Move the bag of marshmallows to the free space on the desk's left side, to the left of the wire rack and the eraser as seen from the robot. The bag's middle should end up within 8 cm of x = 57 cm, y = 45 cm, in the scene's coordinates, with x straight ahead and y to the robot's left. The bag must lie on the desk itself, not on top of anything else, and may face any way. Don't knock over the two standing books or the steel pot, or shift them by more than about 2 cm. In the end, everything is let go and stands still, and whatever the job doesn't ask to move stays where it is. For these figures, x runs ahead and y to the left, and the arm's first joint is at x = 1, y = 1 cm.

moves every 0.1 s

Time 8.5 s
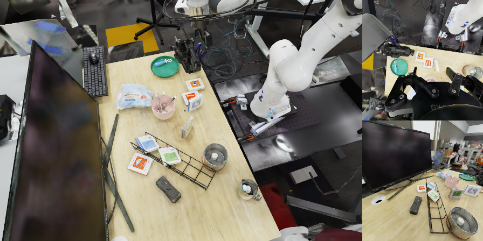C559 R527657447517598513540506409088e633581425

R491504498500502500500
R483509496500504499500
R469515494499506499495
R462518492499508499495
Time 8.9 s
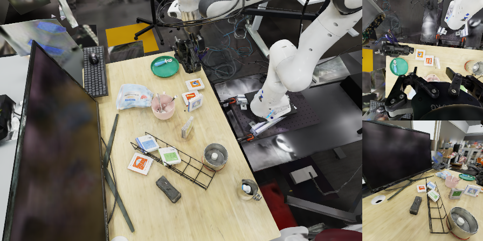C559 R519662445518598512534505406084e624580423

R454521491499510499490
R450524489499511498495
R446525489499511498491
R447524490499511498495
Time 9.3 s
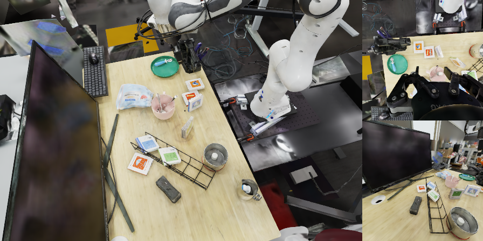C559 R501672442522597508520503402077e603581420

R448522489499511498490
R448522489499512498494
R448524489499512498491
R448524490498511498495
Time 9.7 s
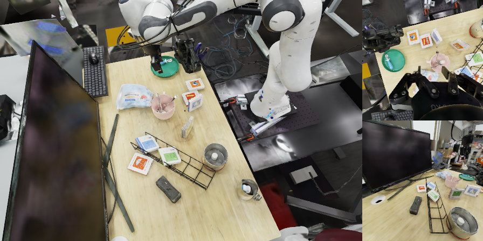C559 R477684436525597502501502400064e575592417

R450526491498510498492
R451527490499510498495
R454533490499510498493
R457536490499509498500
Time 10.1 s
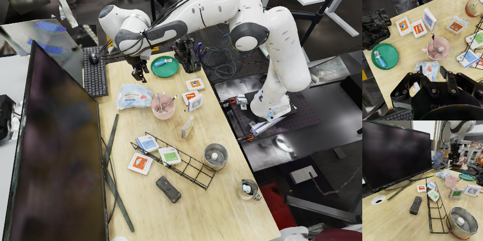C559 R458698432528596497486501401056e555609416

R464538494499507498495
R470538494499506499500
R479533495499504500500
R486530497
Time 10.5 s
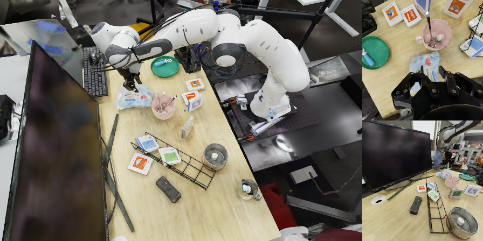C559 R447714431529596494479500402052e544627418

R491523498
R494520498500501500500
R497509499
R498502500
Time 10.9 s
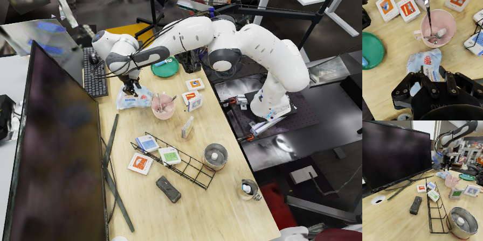C559 R445721430529596494479500402052e542632419

R498497500
hold
hold
hold
R503508499
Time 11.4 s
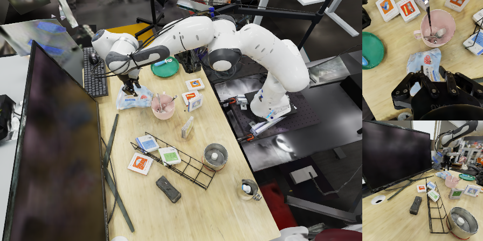C559 R445720430529596494479500402052e542632419

R506516498
R510527497500501500500
R511528496
R507518497
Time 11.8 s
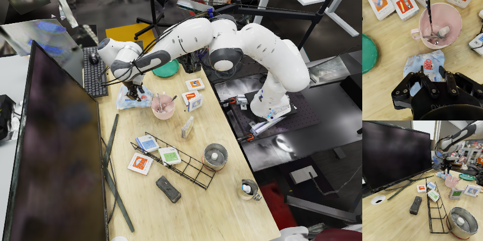C559 R448730429530595493477500403052e542631417

R505514499
R505513499
R506517499
R504514498
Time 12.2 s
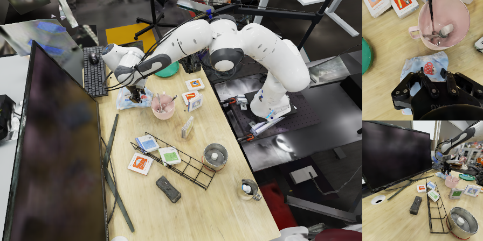C559 R451737428529595493477500403052e542631417

R501505499
R501505500
R502507500
R502509500
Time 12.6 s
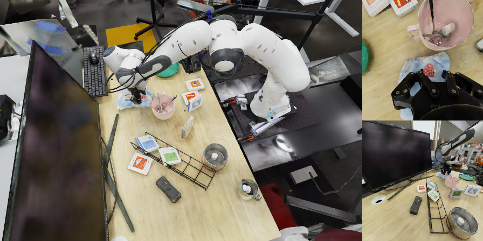C559 R452739428529595493477500403052e542631416

R502508500
R502506499
R502507499
R501505499
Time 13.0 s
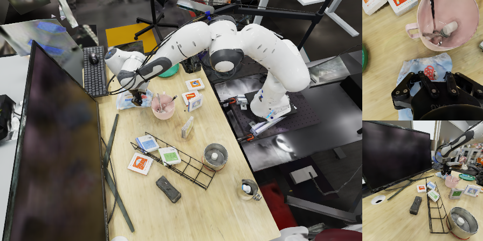C559 R452742428529595493477500403052e542631416

R500502500500500501460
R500500501499500500460
R501500501499500500460
R501500501500500500461
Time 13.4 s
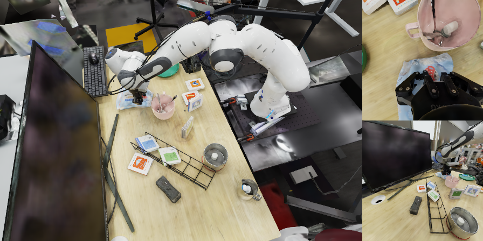C559 R452742428529595492477499403025e542631416

R499500500500500500471
R500500499500500500480
R500500500500500500487
R500500501500500500487
R500500501500500500487
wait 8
R499493500
R499486499
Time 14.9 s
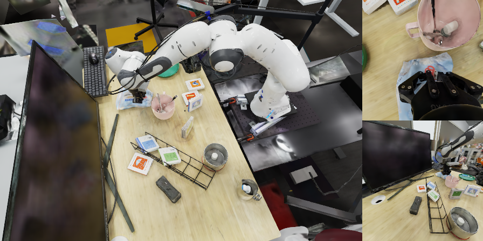C559 R452741428529595492477499403013e542630416

R498471499
R498462500
R496452500
R496448500
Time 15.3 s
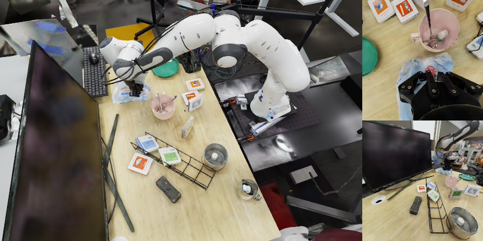C559 R451725428529595492477499403013e544626417

R495445500
R496445500
R497469500
R500491500
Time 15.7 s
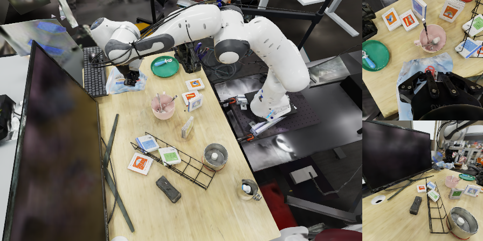C559 R449707428529595492477499403013e546623418

R500506500
R499502499
R499496499
R500497499
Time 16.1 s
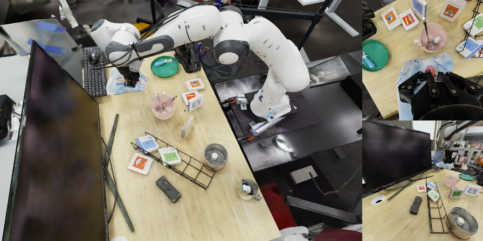C559 R449708428529595492477499403013e546623418

hold
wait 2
R504498493
R508497487
R514494476500499501490
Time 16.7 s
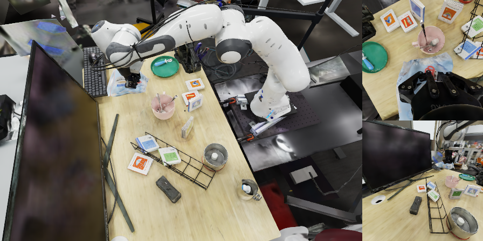C559 R451707424529595492478499403013e548620416

R517492471
R523491463501498500490
R525491458
R527492452500498501490
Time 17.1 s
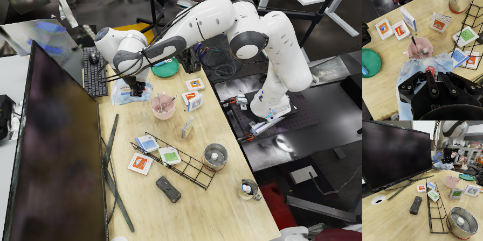C559 R460704407530595494480500402013e556609409

R529492449500498501490
R530493449500498501490
R528495448500498501490
R528497448500498501490
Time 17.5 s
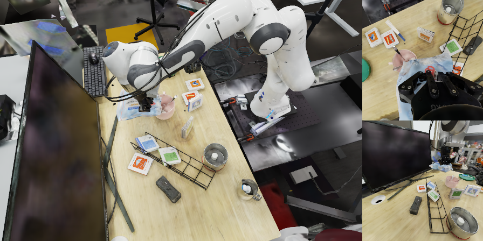C559 R472701385529595495484499401013e565601403

R528497448501498500490
R527497447501497501490
R526498447500497501490
R526500448500498501490
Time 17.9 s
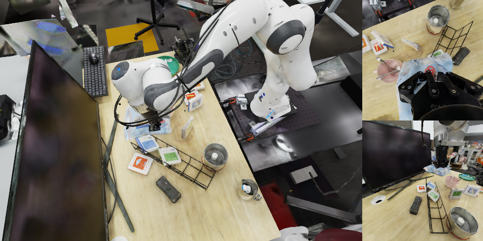C559 R483699362529596497488500401013e572597398

R526500448500498500490
R526501446500497500490
R526501445499498500490
R525501446499498501490
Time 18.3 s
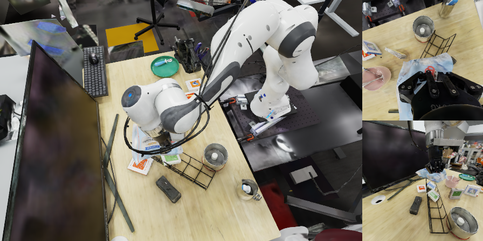C559 R494700339529596498493500400013e575597392

R524502446500498501490
R524502445500497500490
R523502445500497500490
R523501446500498500490
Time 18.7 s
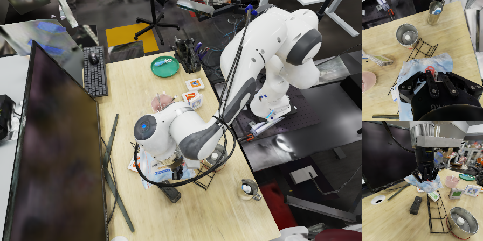C559 R505701315528596499497500400013e576599385

R525501446500498500490
R525502445500497500490
R524503446501497500490
R522509447501497500490
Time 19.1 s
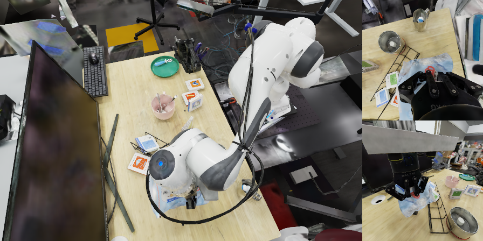C559 R516702292528596500501500400013e576606376

R522514447
R520527452500498500490
R518535456
R512545466500498501490
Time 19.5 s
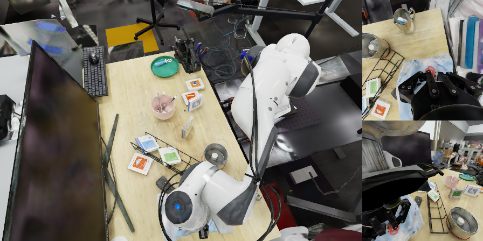C559 R525714273528596502505500400014e574617365

R508550473
R504548484
R502542490
R500533496
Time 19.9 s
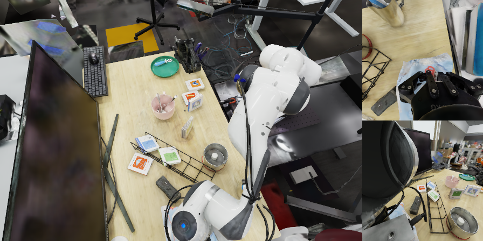C559 R527734267528596502505501400014e573629359

R500529497
R499522498
R499517498
R499507499
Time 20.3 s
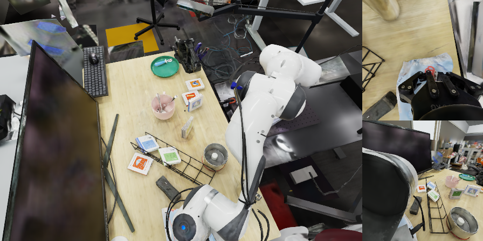C559 R527742266528596502505500400014e572634357

R499503499
R500503500
R500503500
R500503500
R500503500
R500502500
R500502500
R500502500500500500538
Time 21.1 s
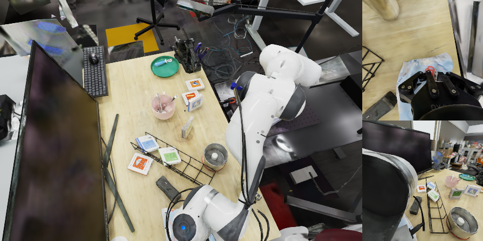C559 R527742266528596502505500400014e572634357

R499501500500500500538
R499499500500500500537
R498496500500500500528
R496484499500500500518
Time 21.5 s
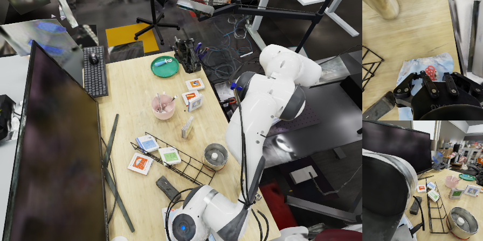C559 R527742266527596502505500400046e572634357

R493472499500500500509
R489455501
R486447501
R487450501
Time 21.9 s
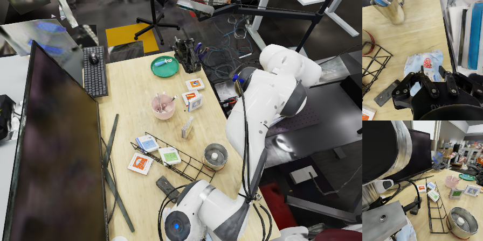C559 R522724266527596501506500400051e571631358

R489456500
R495477500
R498492500
R500502501
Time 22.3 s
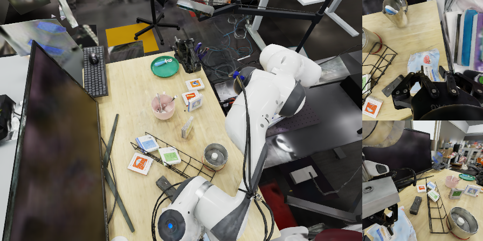C559 R520717266528596502506500400051e571631359

hold
R500495500
R501496501
R501498501
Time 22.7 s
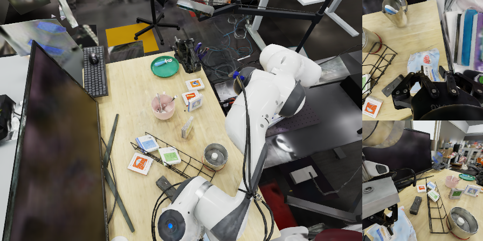C559 R520716266527596502506500400051e571631359

hold
hold
hold
hold
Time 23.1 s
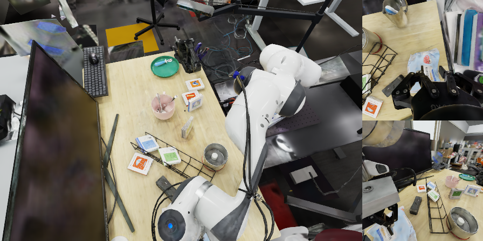C559 R520716266527596502505500400051e571631359

hold
hold
hold
hold
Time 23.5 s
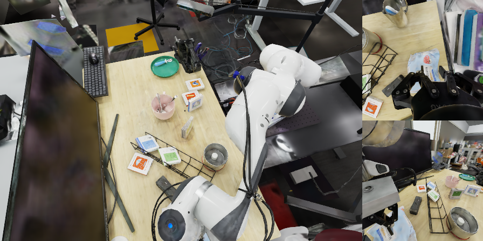C559 R520716266528596502505500400051e571631359

hold
hold
hold
hold
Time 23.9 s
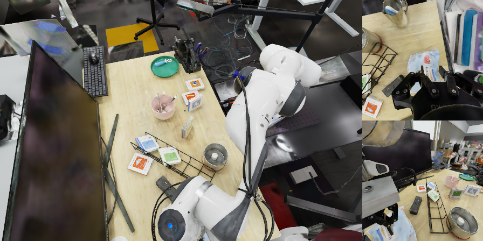C559 R520716266528596502505500400051e571631359

hold
hold
hold
